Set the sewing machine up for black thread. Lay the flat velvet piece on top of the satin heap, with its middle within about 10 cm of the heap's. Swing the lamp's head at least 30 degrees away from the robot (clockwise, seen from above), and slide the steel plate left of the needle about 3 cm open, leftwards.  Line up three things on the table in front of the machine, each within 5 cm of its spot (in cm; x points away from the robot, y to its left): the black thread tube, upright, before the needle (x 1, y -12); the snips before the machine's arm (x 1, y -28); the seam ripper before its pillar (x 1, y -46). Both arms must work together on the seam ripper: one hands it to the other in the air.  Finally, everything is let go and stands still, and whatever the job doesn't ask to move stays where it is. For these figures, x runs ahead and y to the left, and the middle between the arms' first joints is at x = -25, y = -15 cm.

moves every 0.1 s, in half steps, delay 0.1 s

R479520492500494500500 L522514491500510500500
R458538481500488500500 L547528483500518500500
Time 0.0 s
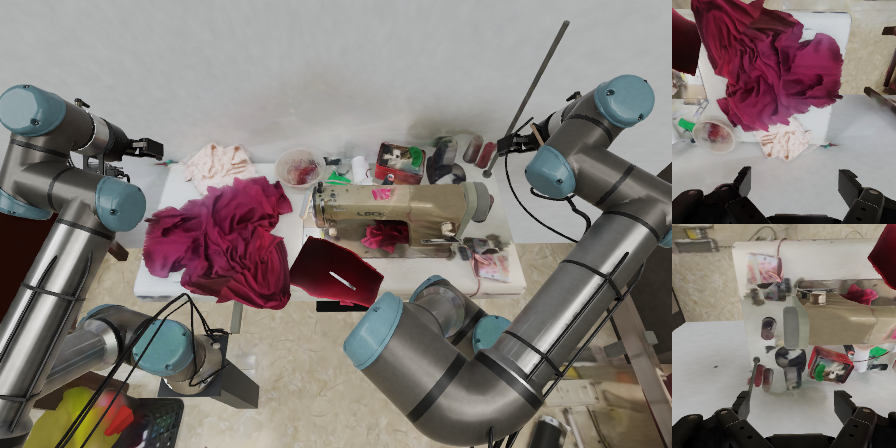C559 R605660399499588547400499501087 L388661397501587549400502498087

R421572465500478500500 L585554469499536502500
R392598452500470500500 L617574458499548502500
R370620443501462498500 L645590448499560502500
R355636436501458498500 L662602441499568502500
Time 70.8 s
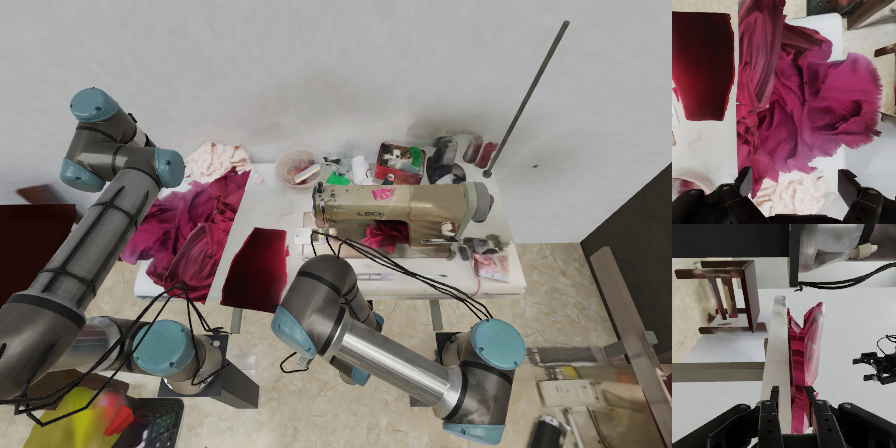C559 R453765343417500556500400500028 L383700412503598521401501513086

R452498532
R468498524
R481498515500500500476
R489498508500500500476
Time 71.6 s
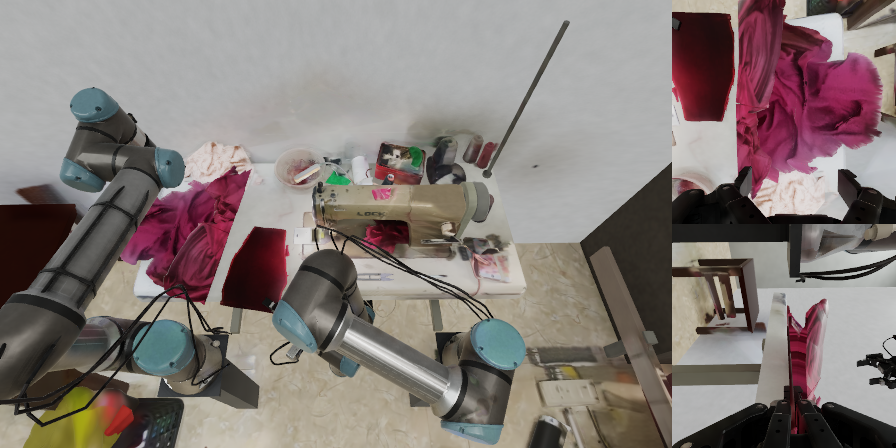C559 R446765348417500556500400500004 L383700412503598521401501513086

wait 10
R505476494
R513452487
R531428471495502493497
R545410455489502486497
R569408434480504470497
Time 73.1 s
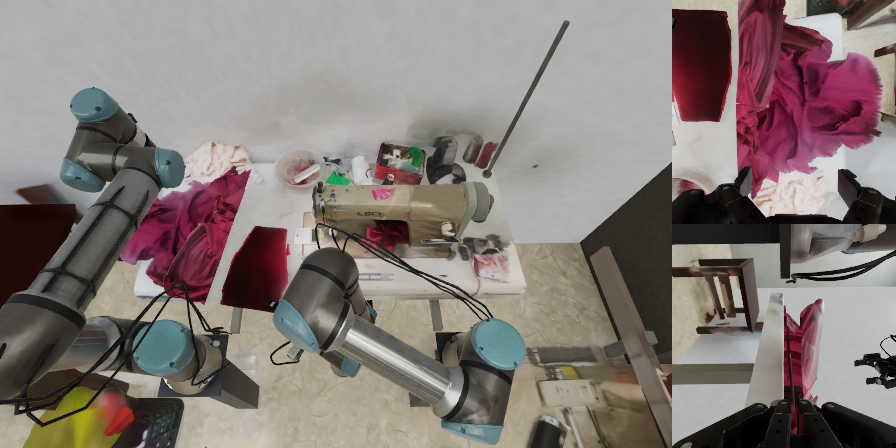C559 R448759346418503556498400502003 L383700412503598521401501513086

R586410418470504458497
R605414407464506448497
R618416405459508443497
R628412415459512443497
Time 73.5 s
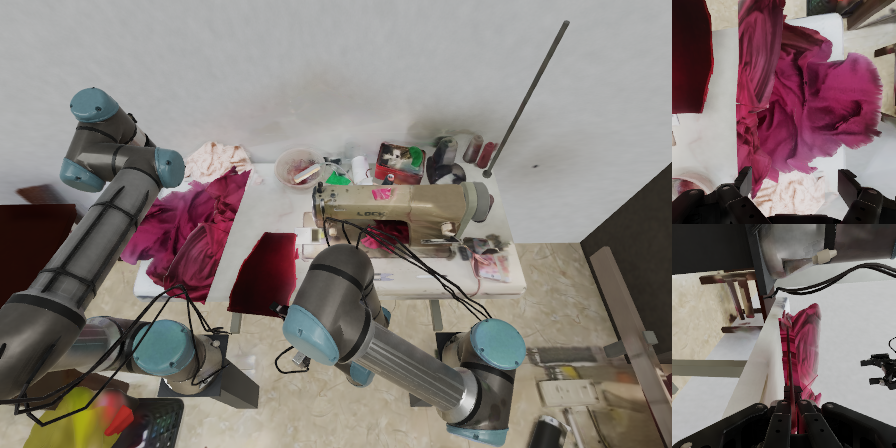C559 R457748337421525556480403515003 L383700412503598521401501513086

R638408426458514445497
R642402449462518452497
R646398468465520458497
R645394493471524465497
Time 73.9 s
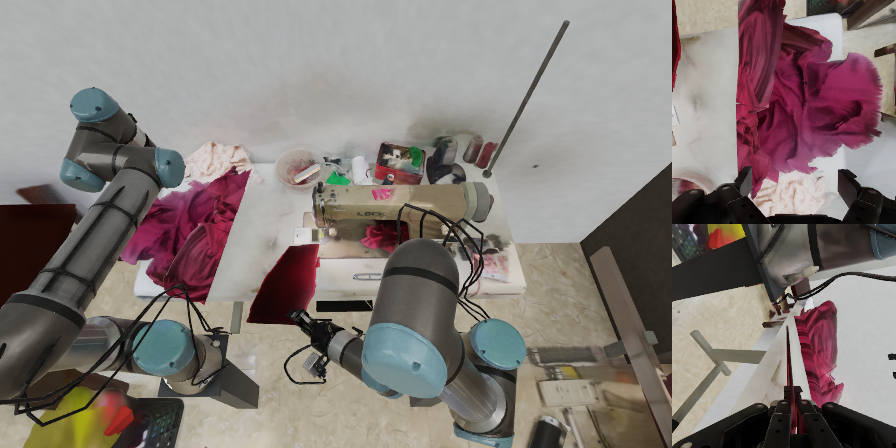C559 R471738329431548555463412530003 L383700412503598521401501513086

R645392510474526471497
R642390525477528475497
R640388533480528478497
R625398532482526482497
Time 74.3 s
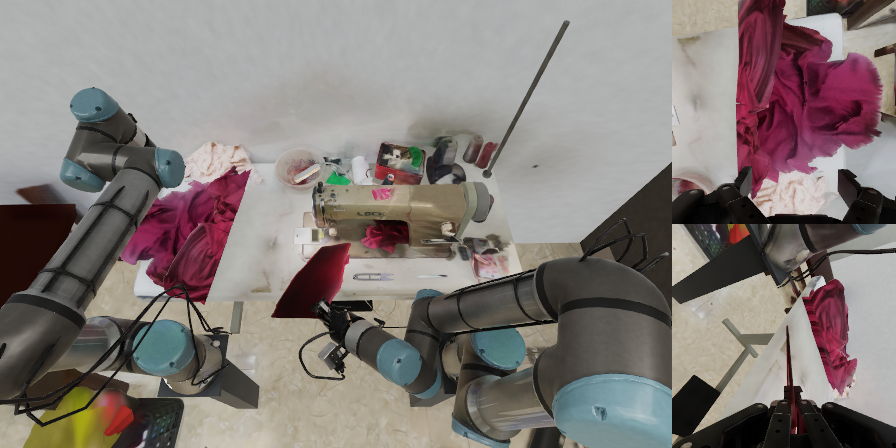C559 R489723331446564555455423546003 L383700412503598521401501513086

R611408529485524486497
R578434519489516490497
R550456512492510494497
R528474507495506497497
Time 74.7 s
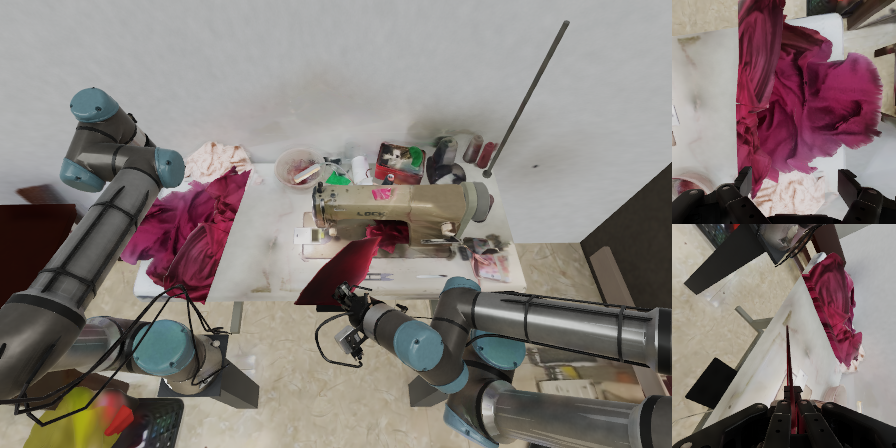C559 R500714334454570555455428553003 L383700412503598521401501513086

R512486504
R505492503
R502494501
hold
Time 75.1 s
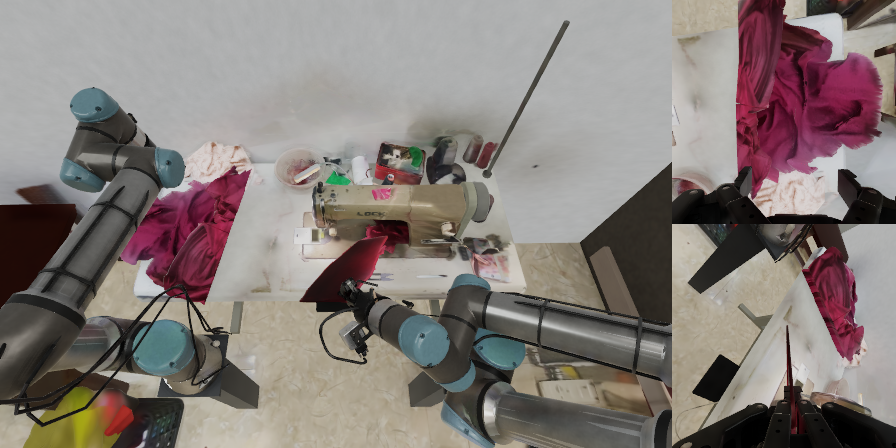C559 R503712334456571555455430556003 L383700412503598521401501513086

hold
hold
hold
hold
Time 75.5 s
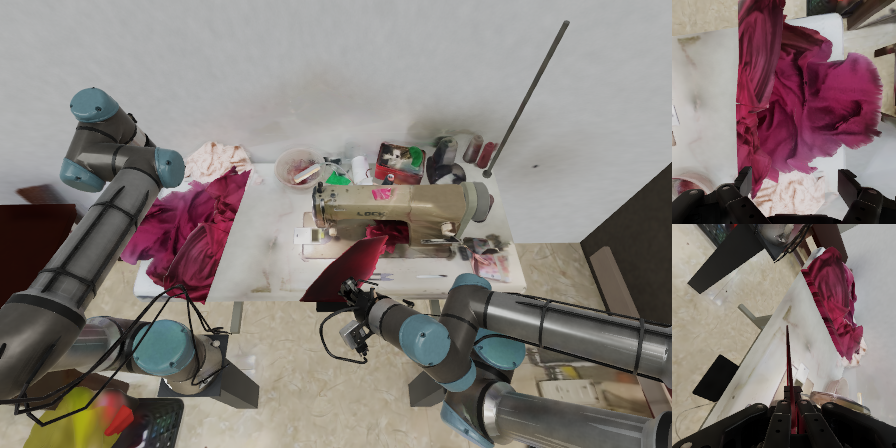C559 R503712334456571555456430556003 L383700412503598521401501513086

hold
L502520483496502494493
L502542465493502487493
L503578432488504476480
L505606406483504467480
L506630386480506459472
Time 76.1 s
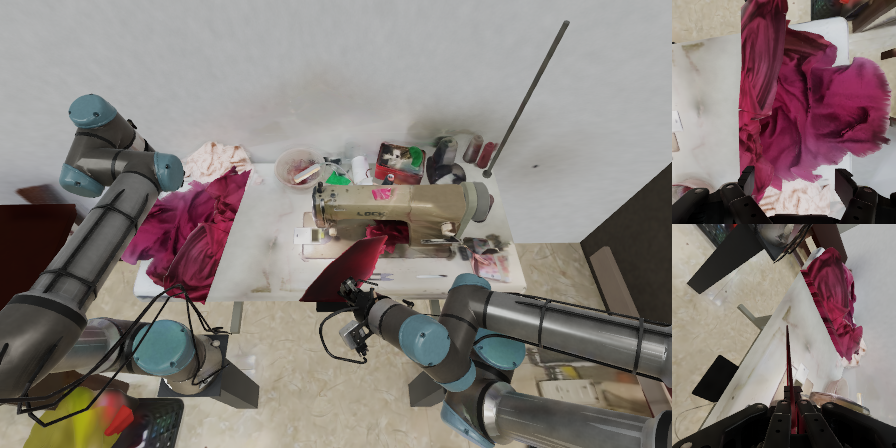C559 R503711334456571555456430556003 L383706407510598517401507514079

L508644374478506455474
L515642391481506461479
L520636412485504468483
L524616443490502479491
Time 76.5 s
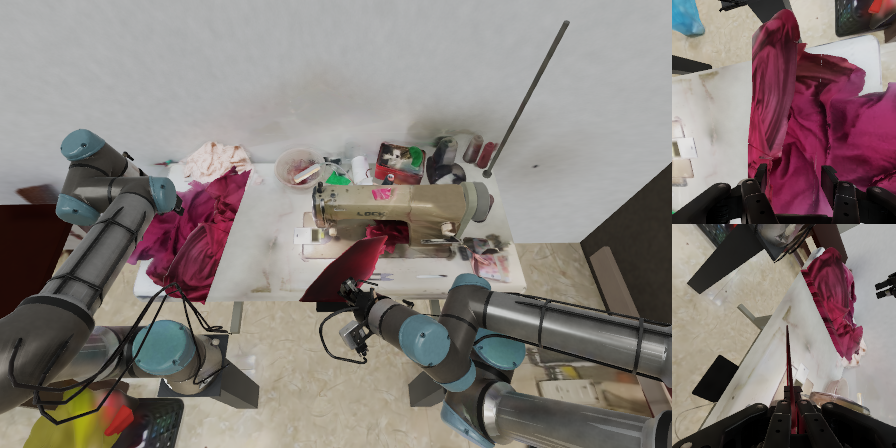C559 R503712334456571555456430556003 L384721395525596509404523515056

L526600466494500486500
L527586482497500492500
L526576493
L526570497
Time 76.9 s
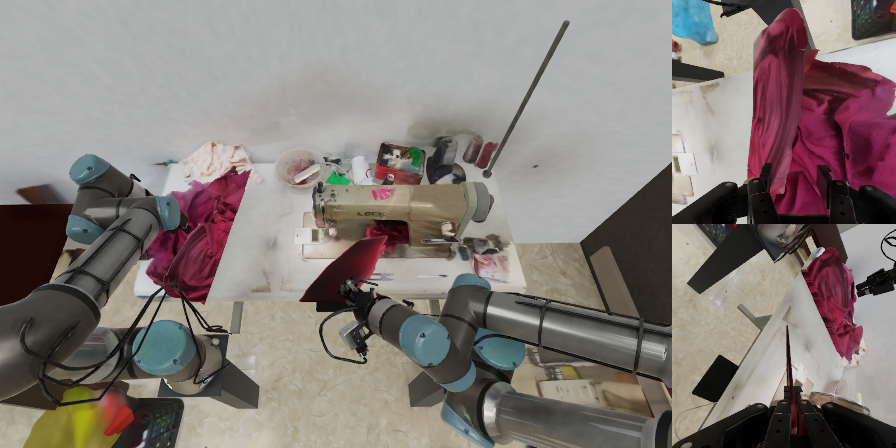C559 R503712334456571555456430556003 L387734389532595506406531515050

L527566500
L520550501
L513534500
L509518500
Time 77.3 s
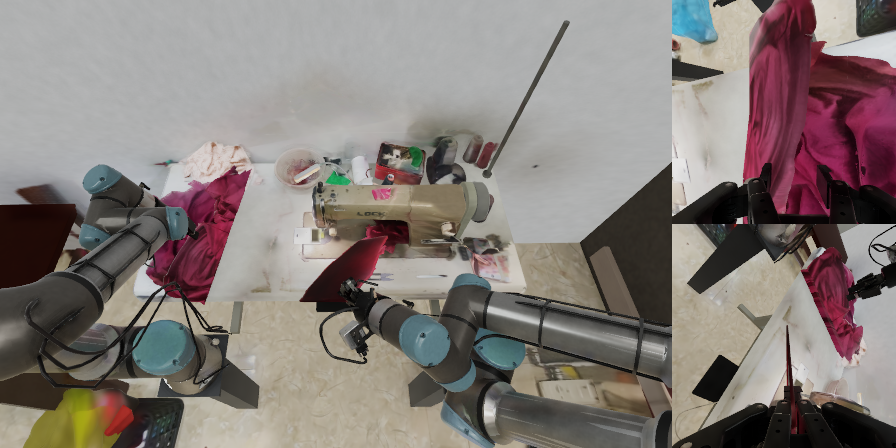C559 R503712334456571555456430556003 L390742389532594506406531515050

L504510500
L502504501
hold
hold
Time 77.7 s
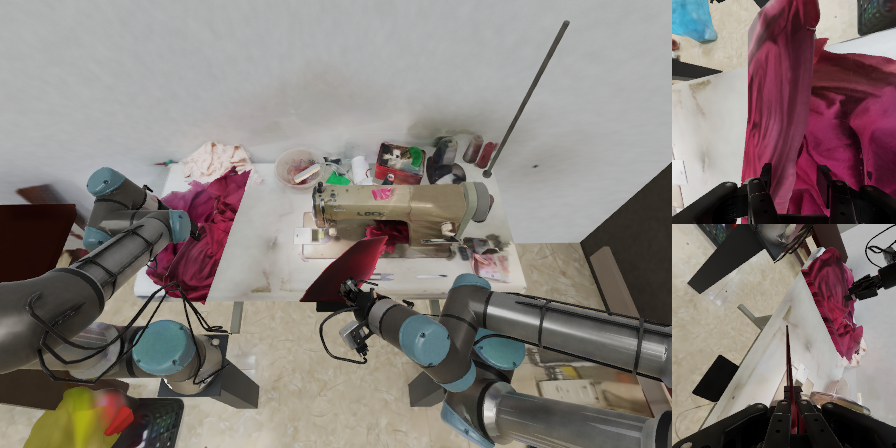C559 R503712334456571555456430556003 L390744389532594506406531515050

hold
hold
L517490497500500509500
L534484495503500517500
L551476492503500524500
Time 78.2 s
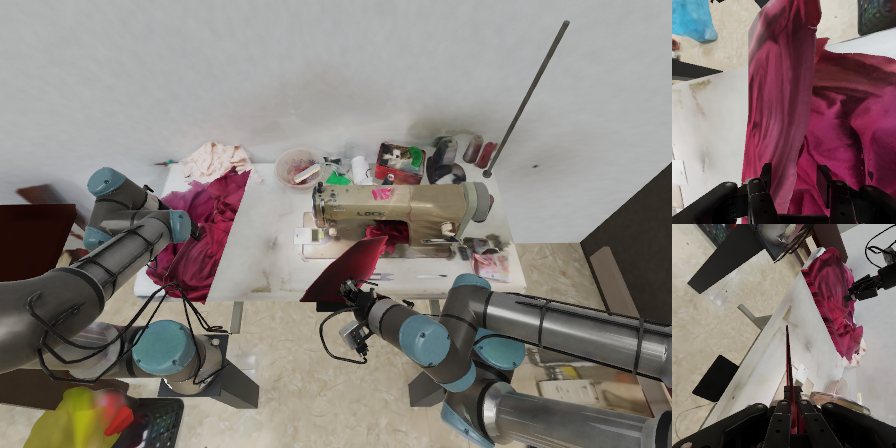C559 R503712334456571555456430556003 L391744389532595506406531514050

L564474490505500530500
L571474489504500531500
L575478489506500532500
L578484488506500532500
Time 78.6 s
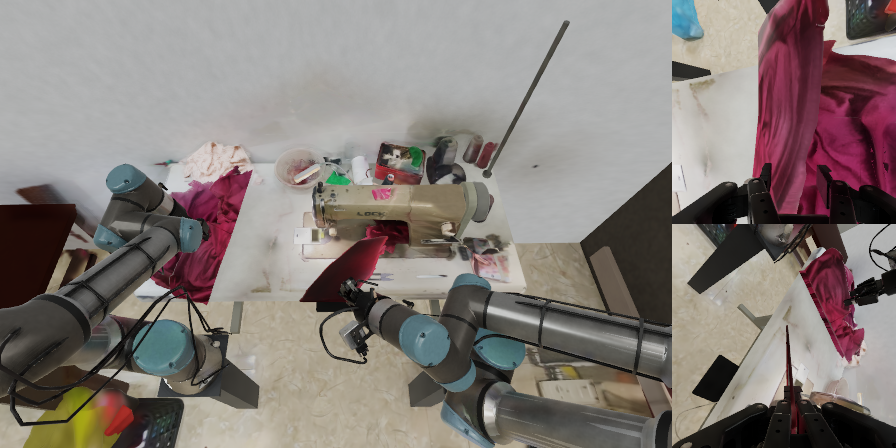C559 R503712334456571555456430556003 L398741388521598507403520515050

L578490488506500532500
L578498488506500532500
L578504488505500534500
L575512489506500537500
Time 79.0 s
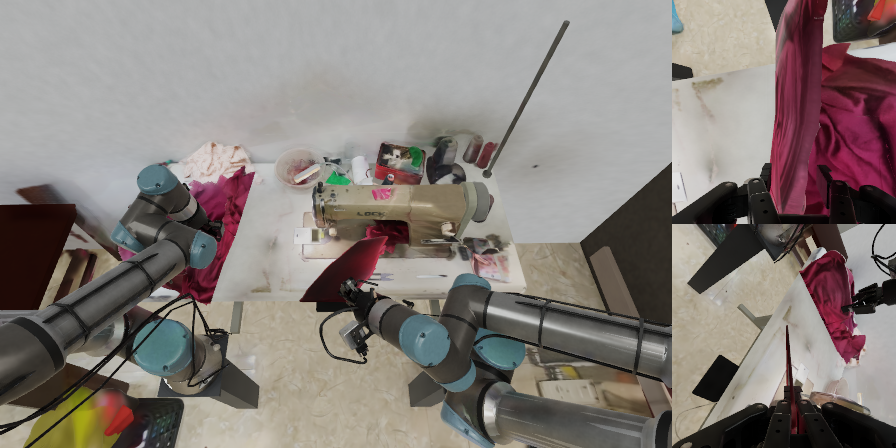C559 R503712334456571555456430556003 L409740387506599509401504515050

L571518489507500539500
L566522489507500539500
L562526489509500540500
L556530490508500542500
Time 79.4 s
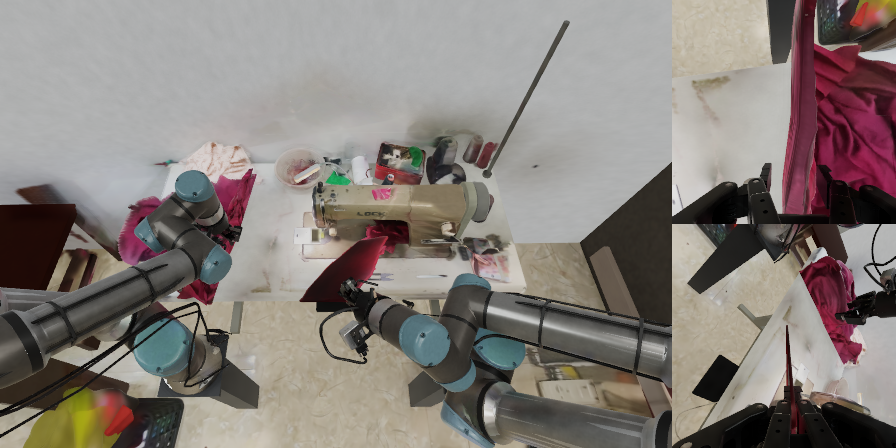C559 R503712334456571555456430556003 L416741385492599511402490515050

L554532491508502542500
L551534492508502542500
L548536493508502542500
L547538492508500542500
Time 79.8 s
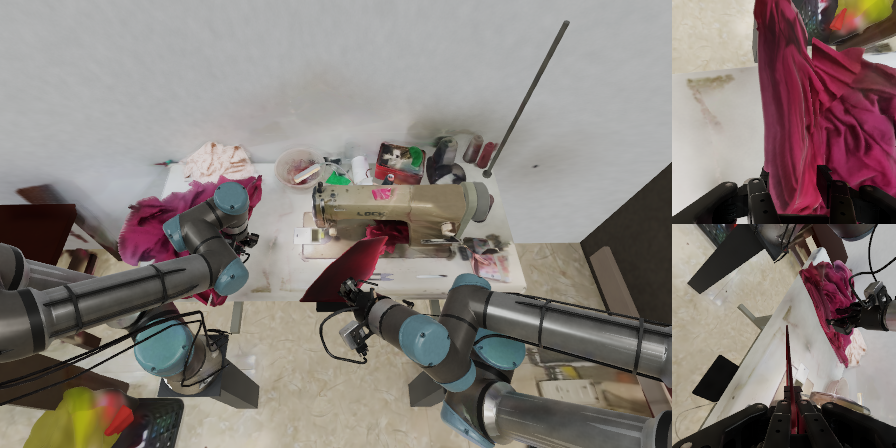C559 R503712334456571555456430556003 L423745384475596514405473515050

L546542494508500542500
L547544492507500539500
L547548492507500539500
L537536494505500530500
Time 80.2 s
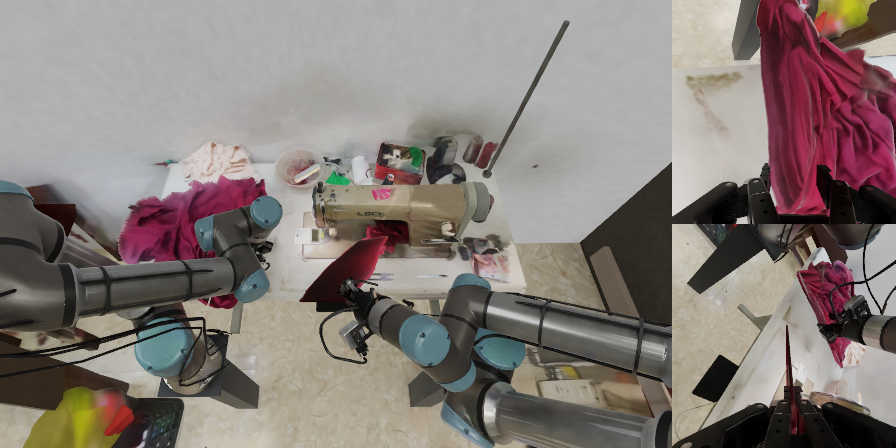C559 R503712334456571555456430556003 L429751383457589517412455514050

L524526497503500520500
L514514498504500511500
L507506499
L504502500
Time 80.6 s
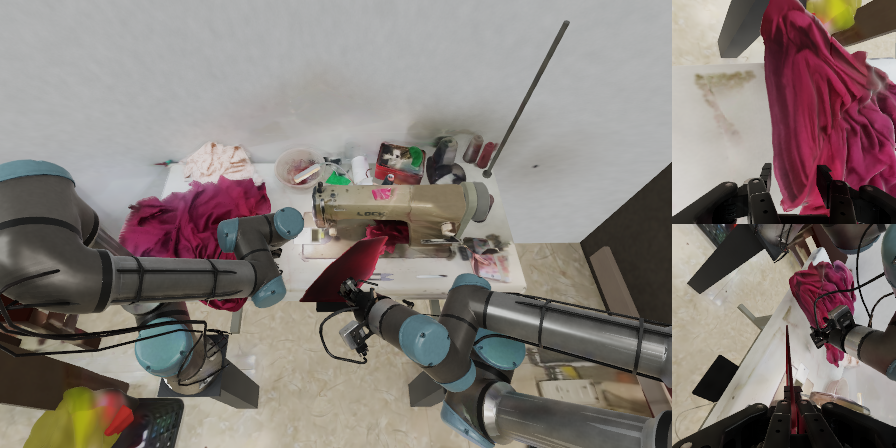C559 R503712334456571555456430556003 L432754382450585518416448513050

hold
hold
hold
hold
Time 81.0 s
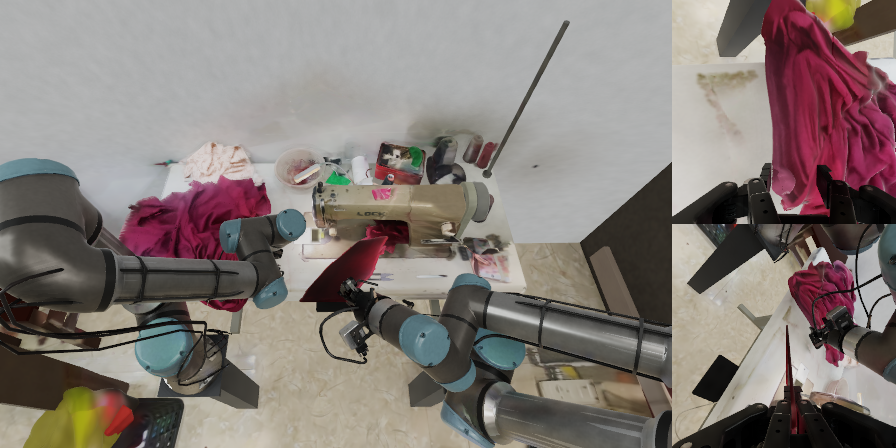C559 R503712334456571555456430556003 L432754382449584518416447513050

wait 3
L511476496
L522452491
L497420496498500495488
L470396503496500489488
L418386517495500484472
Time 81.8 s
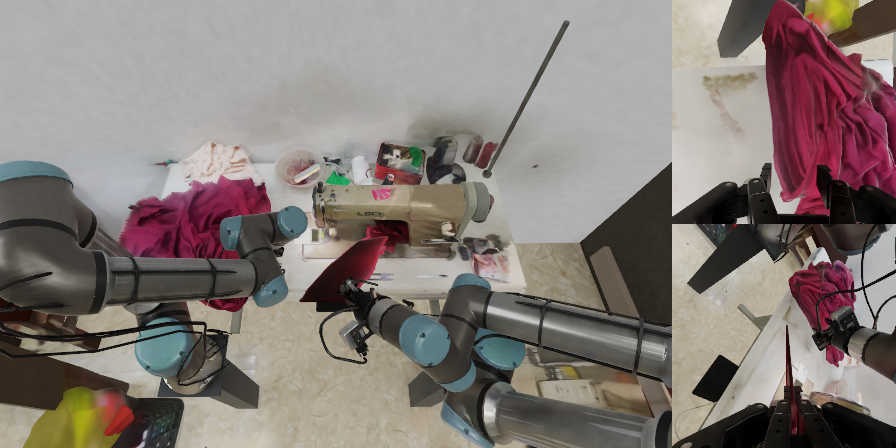C559 R503712334456571555456430556003 L433748382450585518416448513050

L376384529495498479472
L341396540495498475468
L319406548496498473472
L305426554496496473475
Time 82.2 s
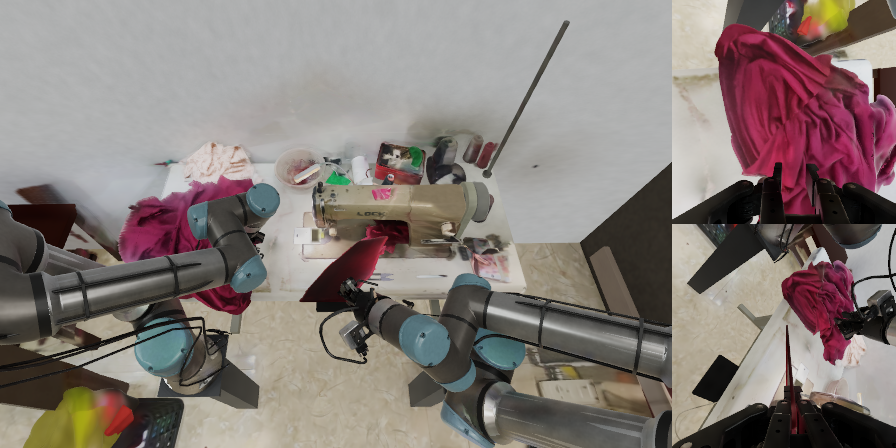C559 R503712334456571555456430556003 L421736385457589516412455514024

L296442558496496473481
L291464563496496473486
L290480566497498471490
L290496571497498471495
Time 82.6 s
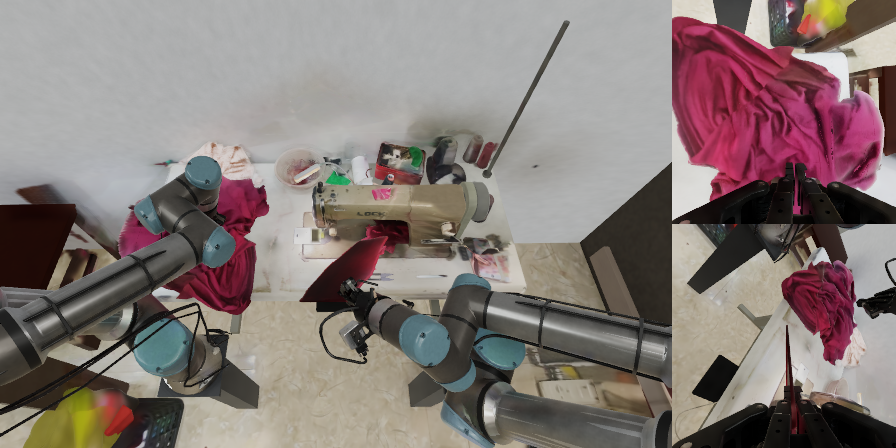C559 R503712334456571555456430556003 L397729393467594513407466513004

L289508572497498471500
L288516574496498473500
L287522576496498473500
L287526576496498473500
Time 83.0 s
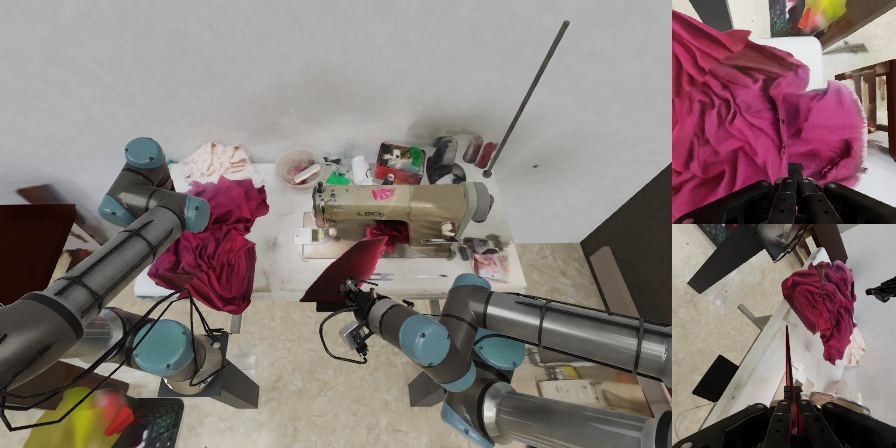C559 R503712334456571555456430556003 L369729403480597511403478513000

L287528576496498473500
L287530576497498471500
L285530575497496471500
L293540568496496473500
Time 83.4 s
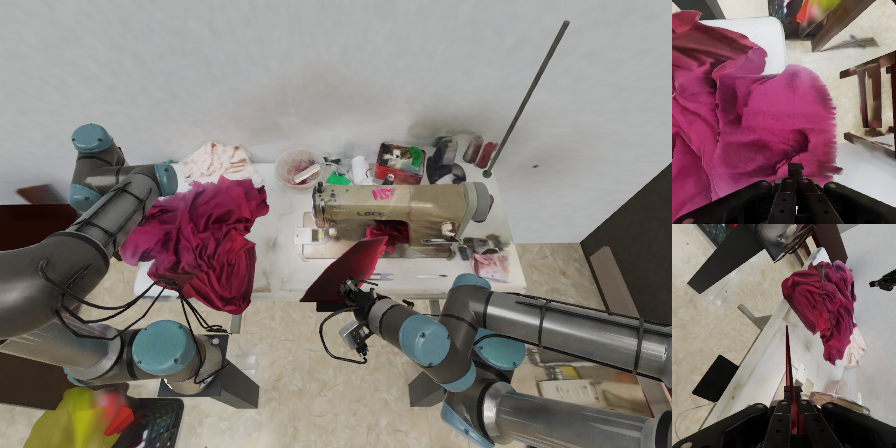C559 R503712334456571555456430556003 L348731411489599509401488512000

L299550560496498478500
L332562540497498483500
L362568524498500490500
L408556514498500495500
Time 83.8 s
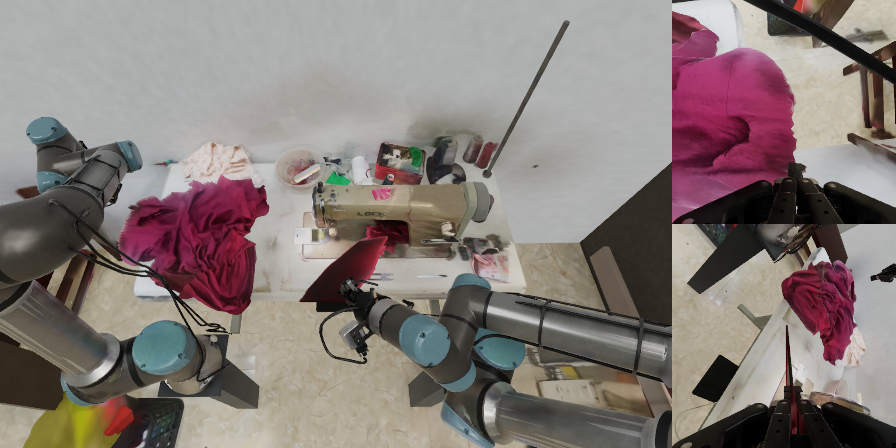C559 R503712334456571555456430556003 L322738419500600507401499511000

L443540507
L470524503
L486514502
L493508501
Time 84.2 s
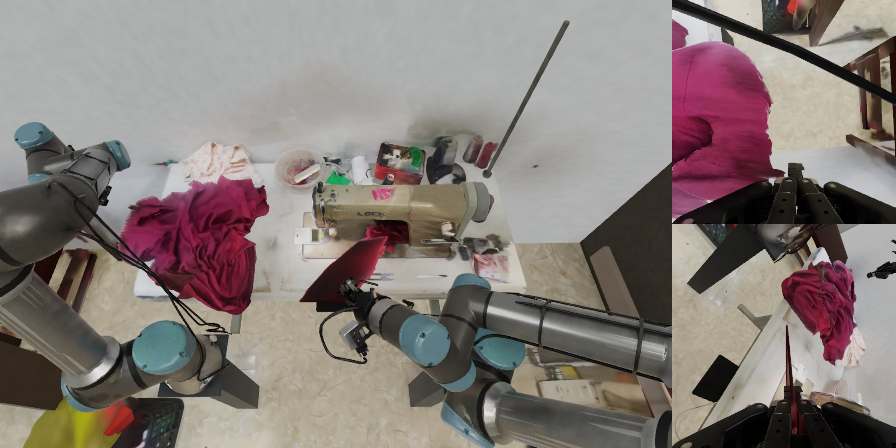C559 R503712334456571555456430556003 L316742420500600507401500511000

L497504501
hold
hold
hold
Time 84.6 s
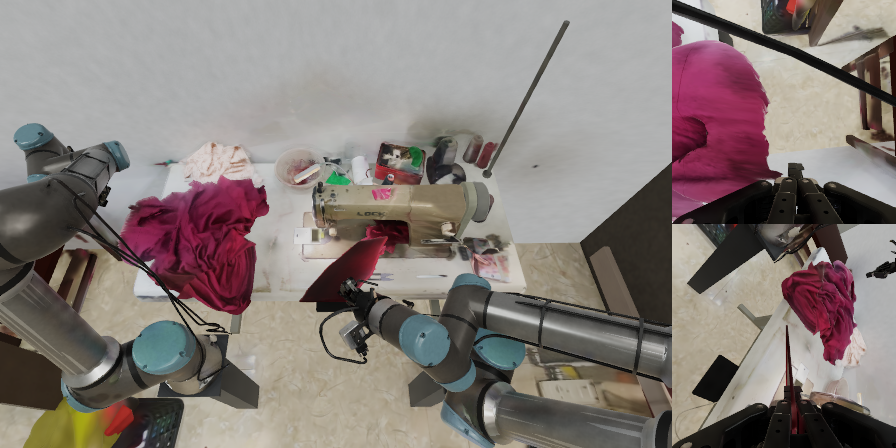C559 R503712334456571555456430556003 L315743420501600506401500511000

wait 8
L505524494
L512550490
L518576487498500499500
L522598484496500500500
L527606482
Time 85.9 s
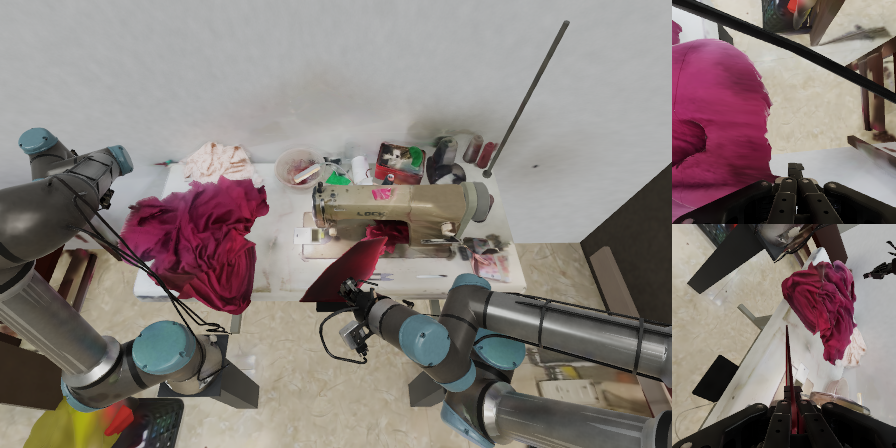C559 R503712334456571555456430556003 L317748418501600506401500511000

L530610481494500499500
L538588483
L543566486
L546542485
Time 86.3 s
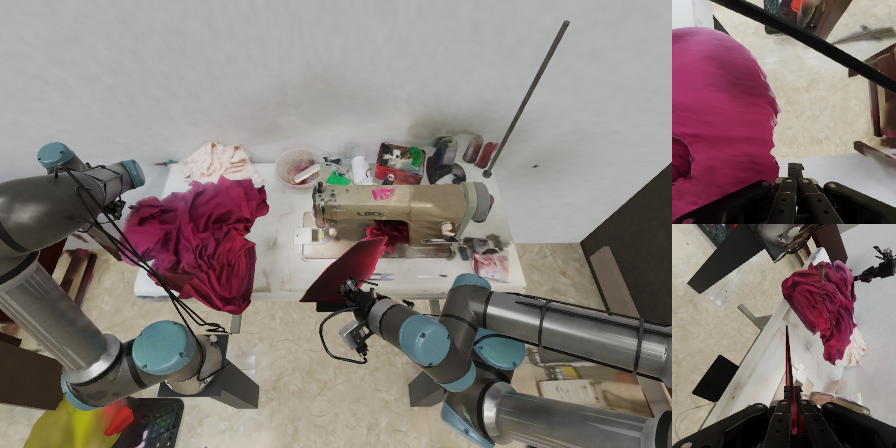C559 R503712334456571555456430556003 L320760416501600504401500511000

L547526486
L547516481
L545508478
L545504473
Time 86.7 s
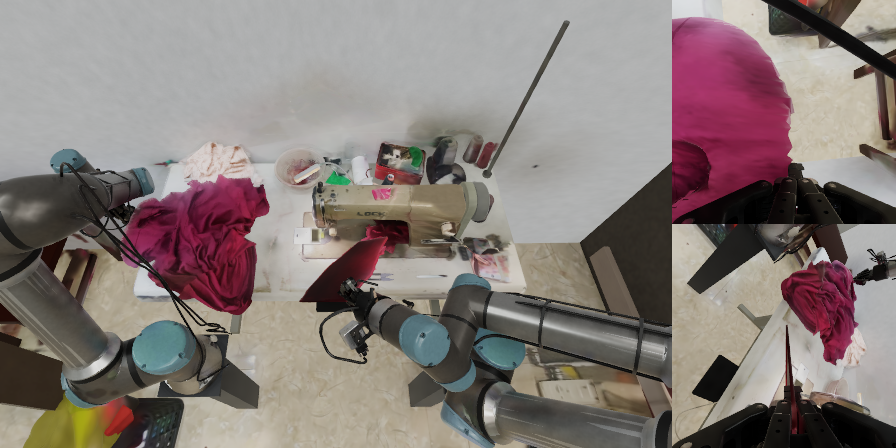C559 R503712334456571555456430556003 L326763414501600503401501511000

L546502472
L546500472
L544500471
L544500471
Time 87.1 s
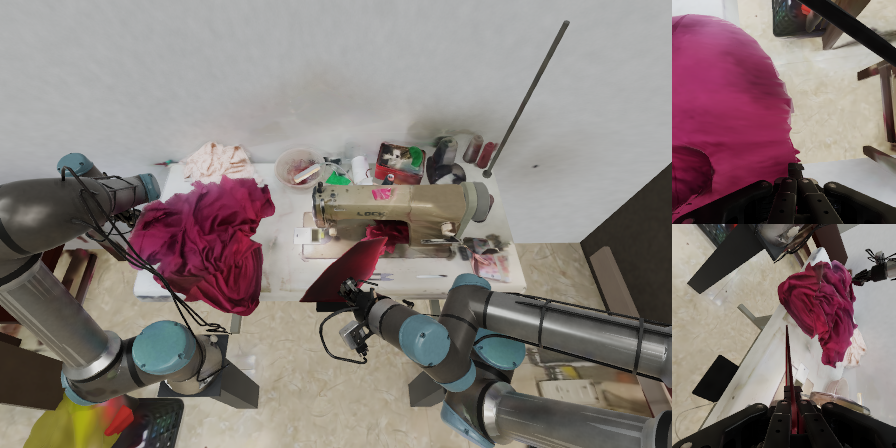C559 R503712334456571555456430556003 L331763411501600503401501511000

L545502469
L534502477
L524502483
L513502491
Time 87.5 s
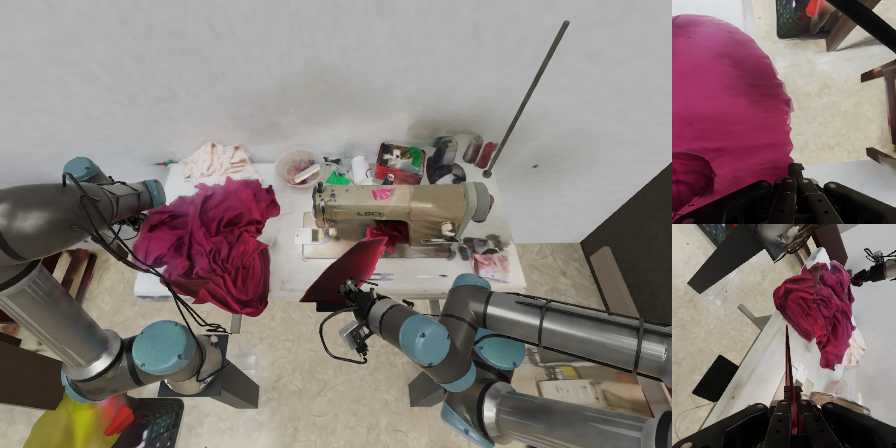C559 R503712334456571555456430556003 L336763408501600503401501511000

L507500495
hold
hold
hold
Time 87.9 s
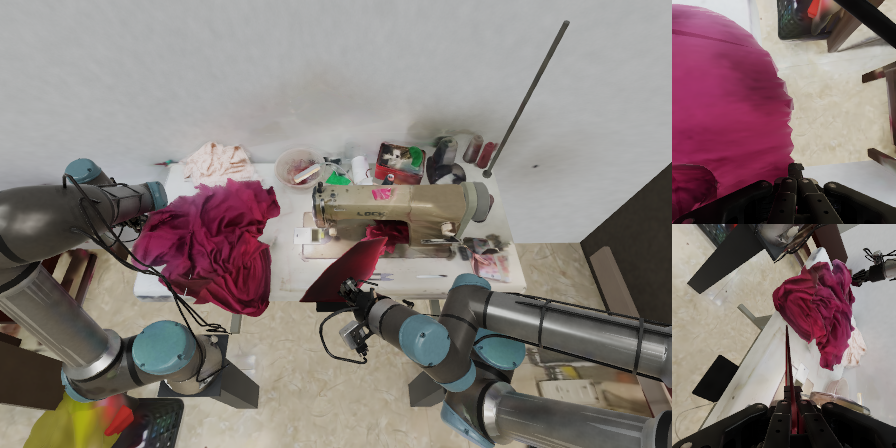C559 R503712334456571555456430556003 L337763407501600503401501511000

hold
hold
hold
hold
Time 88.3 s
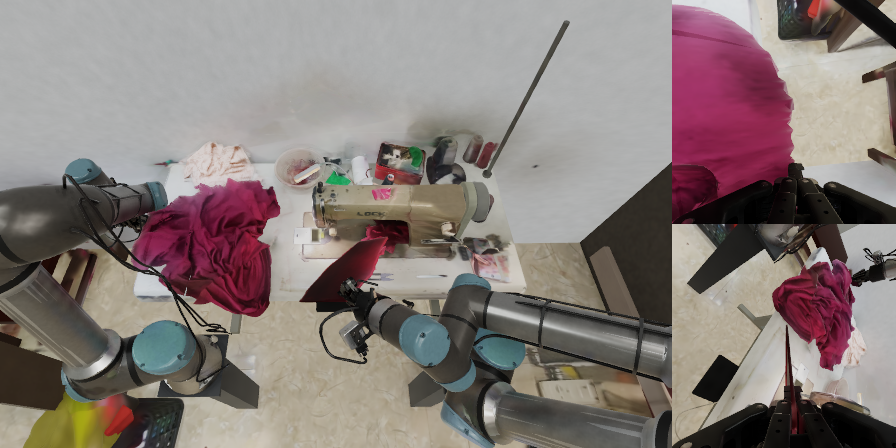C559 R503712334456571555456430556003 L337763407501600503401501511000

hold
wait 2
L479498492
L458496481
L448494456499492502500
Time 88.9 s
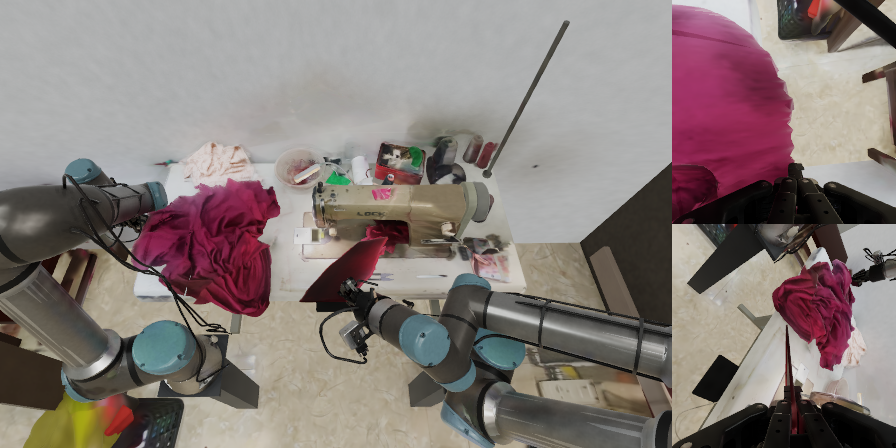C559 R503712334456571555456430556003 L336763407501600504401501511000

L446496434499484502500
L460498410499472502500
L475500393499464502500
L492502388502458501500
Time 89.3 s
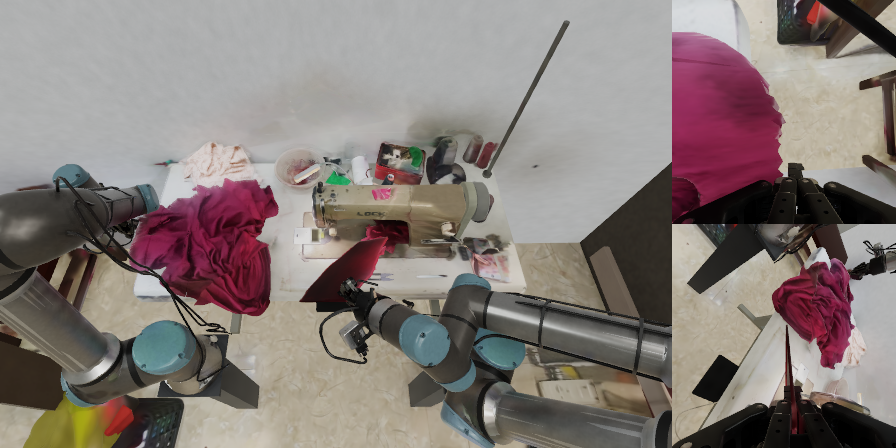C559 R503712334456571555456430556003 L331763399501600503400500504000

L504502386502458501500
L521502405500464500500
L532502424500472500500
L540502446500480500500
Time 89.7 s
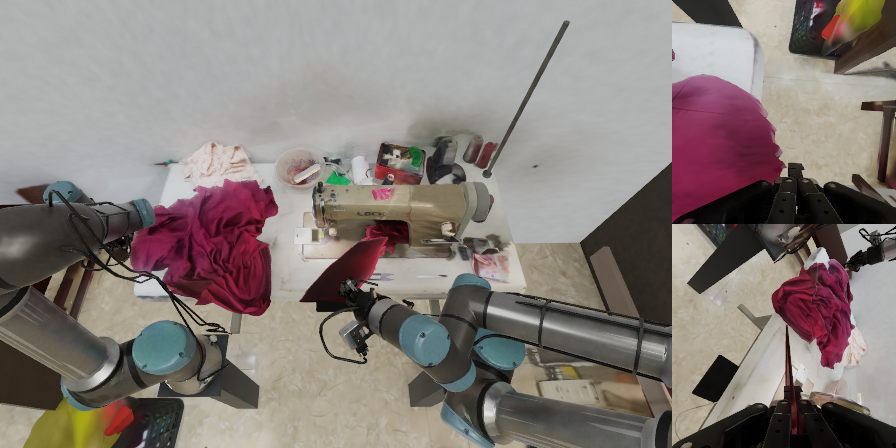C559 R503712334456571555456430556003 L332763386500600504401500488000

L545502460500488500500
L548502471500492500500
L548500475500494500500
L550500476
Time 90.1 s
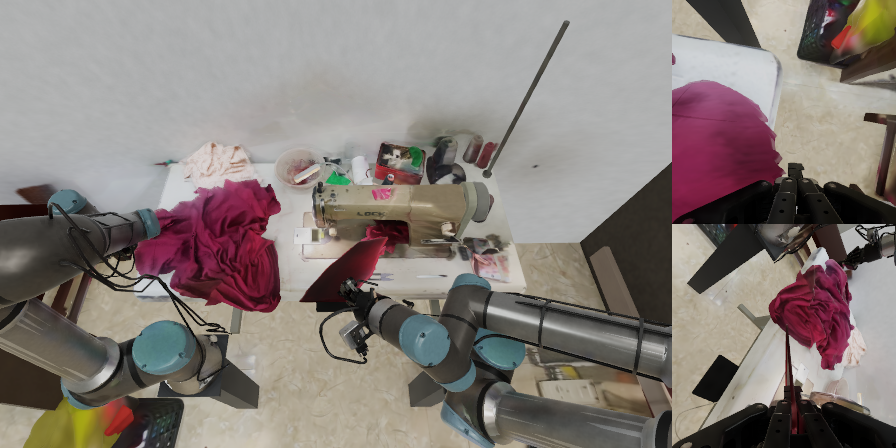C559 R503712334456571555456430556003 L336763382500600504401500483000

L549500478499494502500
L549500478
L549500478499494502500
L549500478
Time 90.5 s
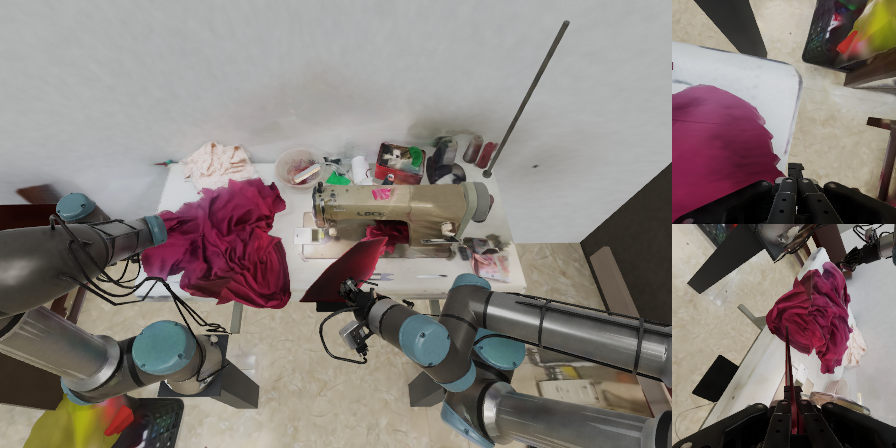C559 R503712334456571555456430556003 L342763380499600503402500481000

L549500478500494500500
L538500483
L526500488
L514500494
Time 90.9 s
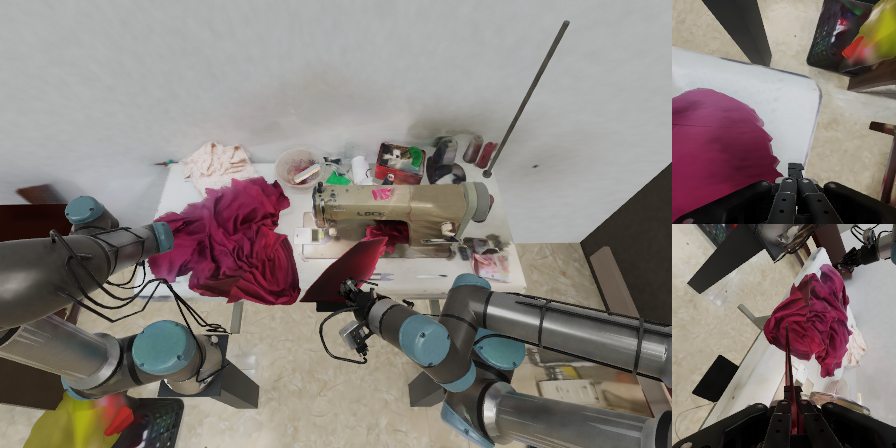C559 R503712334456571555456430556003 L348763377499600503402500479000

L508500497
hold
hold
hold
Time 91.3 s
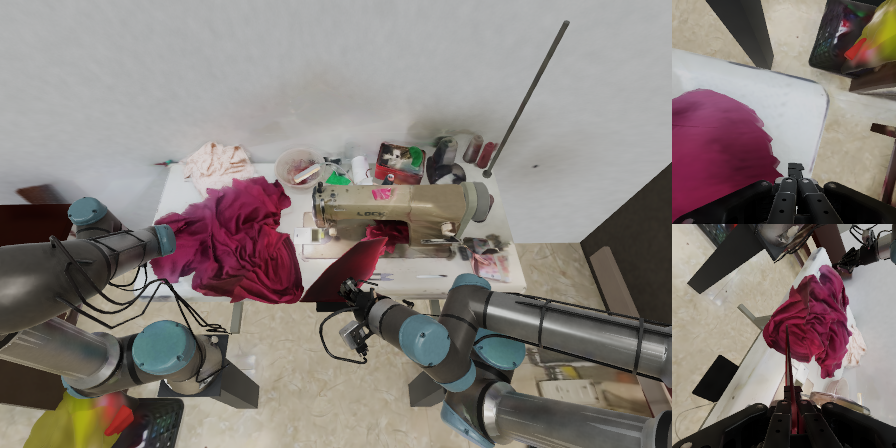C559 R503712334456571555456430556003 L350763376499600503403500478000

hold
hold
hold
hold
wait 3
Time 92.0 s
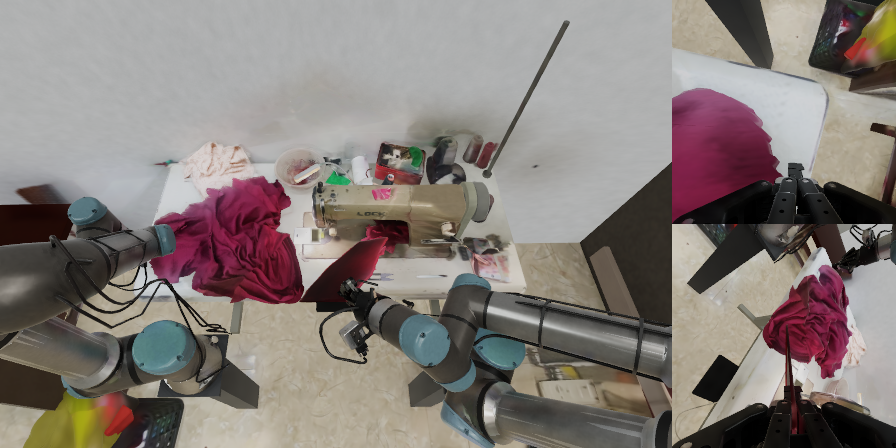C559 R503712334456571555456430556003 L349763377499600503402500478000

hold
hold
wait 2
L479492494
L457484487
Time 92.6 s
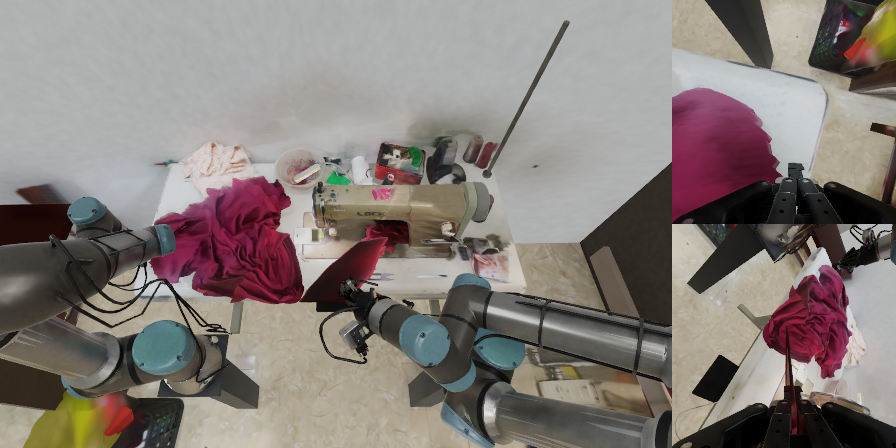C559 R503712334456571555456430556003 L349763377499600503402500478000

R480512486505496503497 L441454488
R460524469508492506497 L431426490
R433542446512488511497 L449382503
R411556428515484514497 L470344514
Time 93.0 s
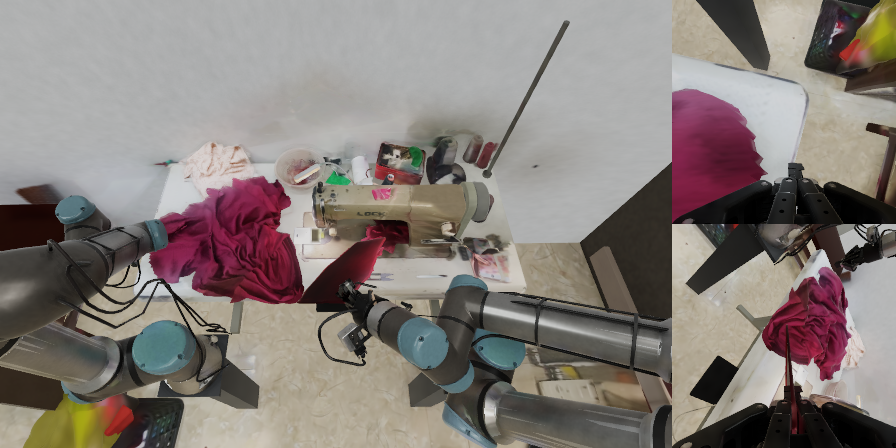C559 R500713332454569555456428553003 L342757375499600503403500478000

R393564419518482518497 L491316527
R382568414520480519497 L506298537502502501500
R369562431520478522497 L528296550504504500514
R358554448520478522497 L544298563508508502509
